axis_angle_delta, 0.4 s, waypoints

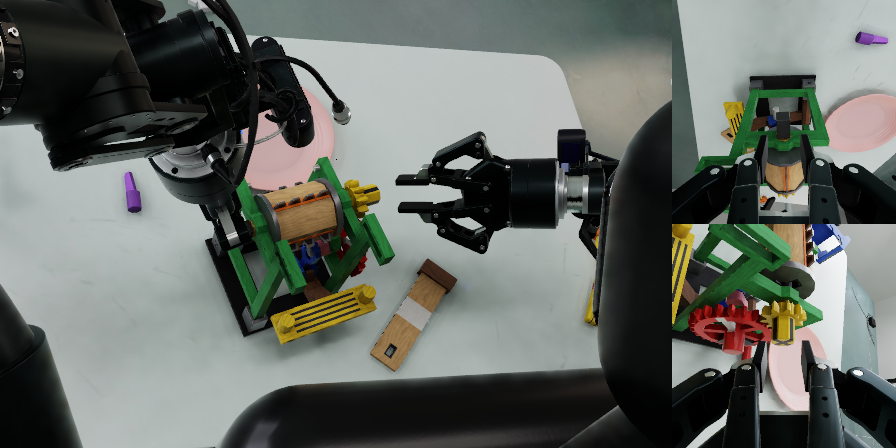R 375 -130 182, 29 81 -52, 68 21 70, 30. L 337 84 211, 8 -30 -95, 97 25 0, 33. Camera 3 203 857, 42 -30 -85, -15 -95 27

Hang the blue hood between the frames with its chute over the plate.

right position: 0.0 0.0 0.0; rotation: 0.40 -0.06 -0.91 0.1; gripper: 3.0
left position: -0.9 1.7 -1.2; rotation: -0.41 -0.46 -0.79 3.8; gripper: 4.8
